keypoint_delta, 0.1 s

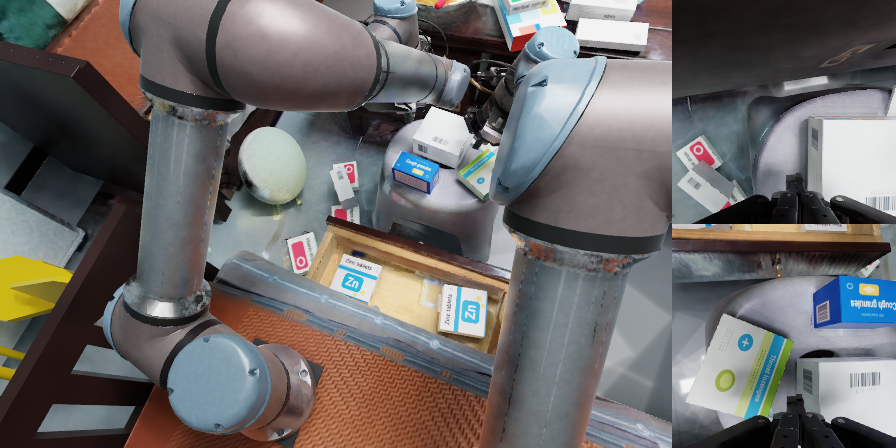R 156 868 562, -27 96 10, -81 -28 52, 0. L 9 865 651, 4 100 -9, 85 -8 -52, 1. Camera 1217, -18 90 40, 98 19 0

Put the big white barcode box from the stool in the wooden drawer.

R493526506504502497497499502 L507526496496501502503500498
